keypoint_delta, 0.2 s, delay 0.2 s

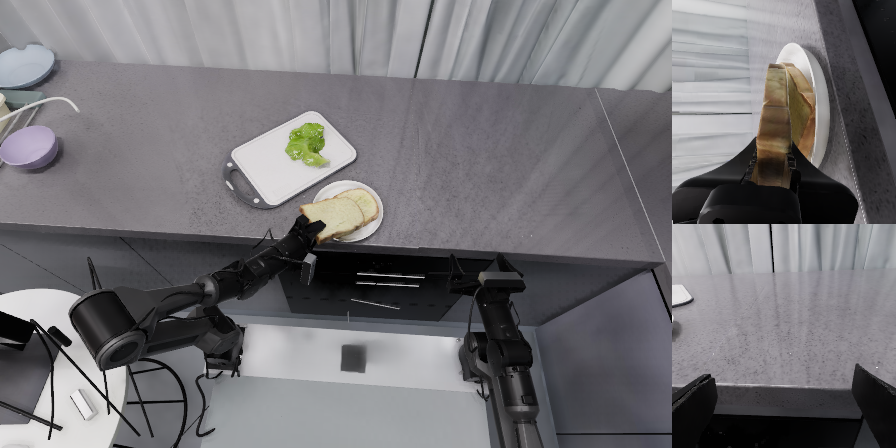R 316 758 340, -3 21 98, 100 4 3, 100. L -36 751 415, 65 28 70, -19 96 -21, 14. Camera 815, 0 87 49, 100 0 0

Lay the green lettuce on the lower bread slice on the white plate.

L494475495510448513501454502
